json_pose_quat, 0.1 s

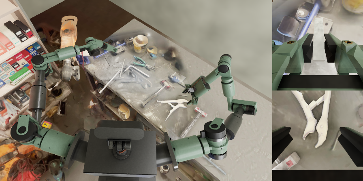R 350 -382 82, -7 33 -94, 97 23 0, 73. L 773 134 70, 54 -34 -77, -53 -85 0, 18. Camera -161 -46 1072, 49 0 -87, 3 -100 2
{"right": {"position": [0.350, -0.382, 0.082], "rotation": [0.132, -0.610, -0.774, -0.106], "gripper": 0.073}, "left": {"position": [0.773, 0.134, 0.070], "rotation": [0.093, 0.904, -0.261, 0.327], "gripper": 0.018}}

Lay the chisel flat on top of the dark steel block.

{"right": {"position": [0.350, -0.383, 0.082], "rotation": [0.132, -0.611, -0.774, -0.106], "gripper": 0.075}, "left": {"position": [0.799, 0.117, 0.062], "rotation": [0.095, 0.905, -0.258, 0.324], "gripper": 0.006}}
